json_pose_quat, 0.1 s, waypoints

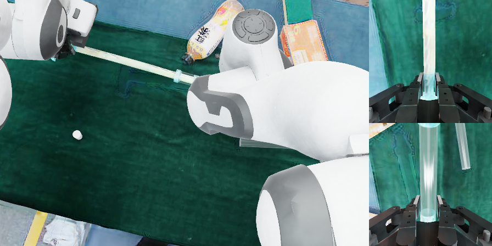R 560 -19 104, 0 -1 -100, -100 4 0, 25. L 578 375 105, 0 0 -100, -100 4 0, 17. Camera 218 11 1105, 23 6 -97, 24 -97 0
{"right": {"position": [0.560, -0.019, 0.104], "rotation": [0.003, 0.691, -0.723, 0.001], "gripper": 0.025}, "left": {"position": [0.578, 0.375, 0.105], "rotation": [0.000, 0.691, -0.723, -0.002], "gripper": 0.017}}

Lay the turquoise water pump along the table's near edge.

{"right": {"position": [0.561, -0.019, 0.104], "rotation": [0.002, 0.693, -0.721, 0.000], "gripper": 0.000}, "left": {"position": [0.573, 0.312, 0.105], "rotation": [0.000, 0.693, -0.721, -0.003], "gripper": 0.000}}
